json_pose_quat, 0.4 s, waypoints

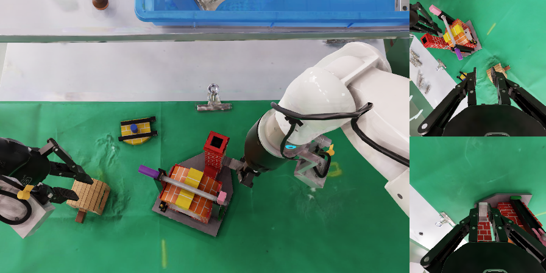R 477 -59 77, 7 15 -99, -94 35 -1, 18. L 402 216 199, 2 -44 -90, -68 65 -34, 31. Camera 249 10 891, 33 1 -94, 2 -100 0
{"right": {"position": [0.477, -0.059, 0.077], "rotation": [0.071, -0.567, 0.820, 0.041], "gripper": 0.018}, "left": {"position": [0.402, 0.216, 0.199], "rotation": [0.071, 0.356, -0.906, 0.216], "gripper": 0.031}}

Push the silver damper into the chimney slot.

{"right": {"position": [0.480, -0.049, 0.077], "rotation": [0.071, -0.568, 0.819, 0.041], "gripper": 0.015}, "left": {"gripper": 0.032}}
